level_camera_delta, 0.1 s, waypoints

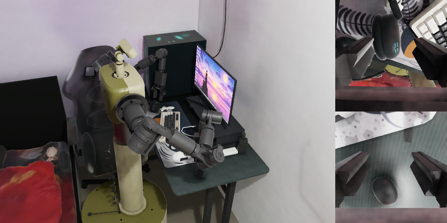R 197 1267 1343, 1 100 6, 100 -1 3, 54. L -73 1199 1931, -13 96 -26, 71 -9 -70, 52. Camera 1320, 0 56 83, 100 0 0

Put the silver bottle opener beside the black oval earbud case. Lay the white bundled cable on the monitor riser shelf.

R506495586508540500502 L536532515519534478504
